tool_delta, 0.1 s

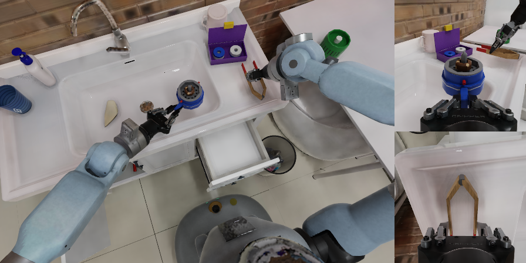R 208 713 435, -13 90 42, -97 -3 -23, 51. L -62 699 308, 58 43 69, 77 0 -64, 14. Camera 1339, 0 95 30, 100 0 0

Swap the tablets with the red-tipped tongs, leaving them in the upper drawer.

R494512490506503517497 L500500500500500500486
